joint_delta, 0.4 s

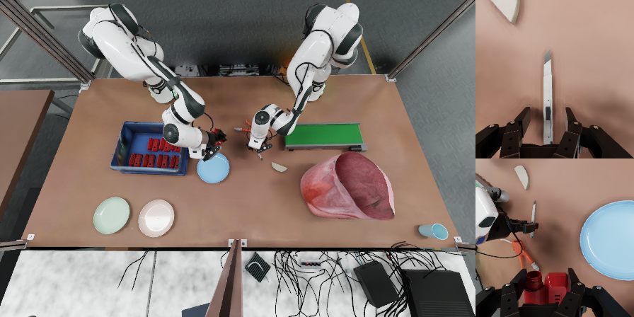R joints 6 26 31 -102 19 123 -11, 472 -79 211, -27 39 -88, 50 -72 -48, 64. L joints -38 30 -6 -120 5 149 -72, 416 127 19, 0 0 -100, 42 -91 0, 54. Camera 869 24 1056, -34 -1 -94, 0 100 -2

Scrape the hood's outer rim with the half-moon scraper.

R488511493514540456596460 L511462500496489467501499
